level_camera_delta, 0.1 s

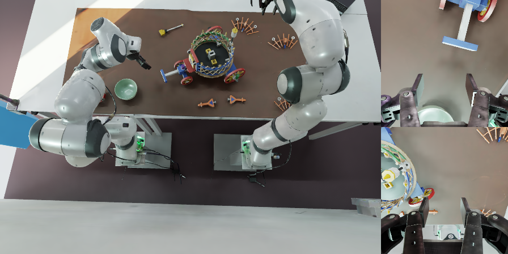R 369 755 758, 4 100 -6, 100 -5 -1, 47. L -243 953 605, 35 94 8, 57 -14 -81, 59. Camera 1142, 0 97 25, 100 0 0

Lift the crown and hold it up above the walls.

R538512493505501500499 L474497505488500514501
